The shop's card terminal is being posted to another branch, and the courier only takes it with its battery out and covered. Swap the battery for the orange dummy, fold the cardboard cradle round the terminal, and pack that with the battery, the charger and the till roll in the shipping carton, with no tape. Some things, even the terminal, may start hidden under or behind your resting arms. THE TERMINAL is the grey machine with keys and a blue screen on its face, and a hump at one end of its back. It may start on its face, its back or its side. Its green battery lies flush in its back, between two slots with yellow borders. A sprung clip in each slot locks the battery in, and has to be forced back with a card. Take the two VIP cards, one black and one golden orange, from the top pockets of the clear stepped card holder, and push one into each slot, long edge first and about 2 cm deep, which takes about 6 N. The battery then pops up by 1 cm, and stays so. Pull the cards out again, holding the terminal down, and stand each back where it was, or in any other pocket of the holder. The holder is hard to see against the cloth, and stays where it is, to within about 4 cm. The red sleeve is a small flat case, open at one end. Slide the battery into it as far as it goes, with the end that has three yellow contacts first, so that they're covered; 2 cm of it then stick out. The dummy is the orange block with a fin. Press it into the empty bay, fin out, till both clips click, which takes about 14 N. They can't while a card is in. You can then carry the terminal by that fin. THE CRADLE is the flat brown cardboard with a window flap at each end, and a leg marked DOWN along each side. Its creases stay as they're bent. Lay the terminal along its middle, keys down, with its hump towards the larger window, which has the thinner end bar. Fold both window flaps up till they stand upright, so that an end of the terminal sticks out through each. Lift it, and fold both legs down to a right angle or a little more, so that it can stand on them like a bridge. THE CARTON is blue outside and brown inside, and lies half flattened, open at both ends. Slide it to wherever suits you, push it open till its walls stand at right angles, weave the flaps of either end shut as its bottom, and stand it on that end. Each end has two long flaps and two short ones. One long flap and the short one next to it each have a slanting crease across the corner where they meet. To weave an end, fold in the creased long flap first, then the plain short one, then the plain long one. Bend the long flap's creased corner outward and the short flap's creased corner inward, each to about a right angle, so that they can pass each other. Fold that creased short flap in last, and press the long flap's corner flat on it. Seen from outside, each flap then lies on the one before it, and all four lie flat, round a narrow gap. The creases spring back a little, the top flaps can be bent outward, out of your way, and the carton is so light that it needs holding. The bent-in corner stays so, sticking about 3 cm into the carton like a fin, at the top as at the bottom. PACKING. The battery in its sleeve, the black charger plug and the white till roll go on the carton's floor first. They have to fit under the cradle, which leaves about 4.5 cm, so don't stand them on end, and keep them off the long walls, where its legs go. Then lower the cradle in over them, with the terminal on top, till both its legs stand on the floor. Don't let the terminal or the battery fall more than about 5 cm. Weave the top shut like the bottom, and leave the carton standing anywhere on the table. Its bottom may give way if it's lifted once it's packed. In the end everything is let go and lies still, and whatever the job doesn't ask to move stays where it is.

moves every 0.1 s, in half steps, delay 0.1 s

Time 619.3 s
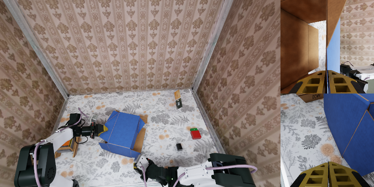C547 R489701301422545544549500587000 L447684345593530522532406493003

R485508512502500505500
R488504511502498505500
R490498505502498505500
R492494506502498505500
R494498504
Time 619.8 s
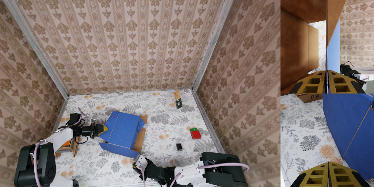C547 R487703302422544545550500586000 L447684345593530522532406493003

R495500502
R497502503
R497502503
R497502503
R497502503
R497502503
R497502503
R497502503
R497502503
R497502503
R497504503
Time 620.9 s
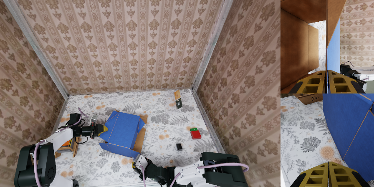C547 R487702302422543545550501586000 L447684345593530522532406493003

hold
hold
hold
hold
R504502508
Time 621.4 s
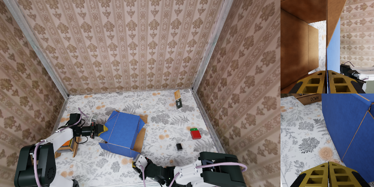C547 R487702303422542546551500586000 L447684345593530522532406493003

R510502520
R515502529
R515498531
R511494527501494503500
R510490527502492505500
